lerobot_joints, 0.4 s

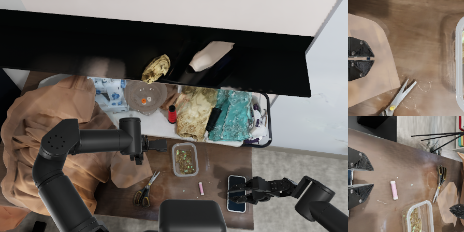R joints -78 -91 110 -121 -33 -2 46, 281 -200 97, -5 70 -71, 100 6 0, 24. L joints 75 139 57 -113 63 62 -20, 397 208 47, 1 0 -100, -99 -17 -1, 7. Camera -2 40 1281, 46 3 -89, 10 -99 2
{"right_j1.pos": -78.2, "right_j2.pos": -91.1, "right_j3.pos": 110.4, "right_j4.pos": -121.5, "right_j5.pos": -33.2, "right_j6.pos": -2.2, "right_j7.pos": 45.8, "right_grip.pos": 22, "left_j1.pos": 75.5, "left_j2.pos": 138.6, "left_j3.pos": 56.8, "left_j4.pos": -112.9, "left_j5.pos": 62.7, "left_j6.pos": 61.8, "left_j7.pos": -20.1, "left_grip.pos": 6}

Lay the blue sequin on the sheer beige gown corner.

{"right_j1.pos": -78.2, "right_j2.pos": -91.1, "right_j3.pos": 110.4, "right_j4.pos": -121.5, "right_j5.pos": -33.2, "right_j6.pos": -2.2, "right_j7.pos": 45.8, "right_grip.pos": 23, "left_j1.pos": 74.8, "left_j2.pos": 135.2, "left_j3.pos": 53.3, "left_j4.pos": -114.1, "left_j5.pos": 58.8, "left_j6.pos": 58.9, "left_j7.pos": -21.8, "left_grip.pos": 1}
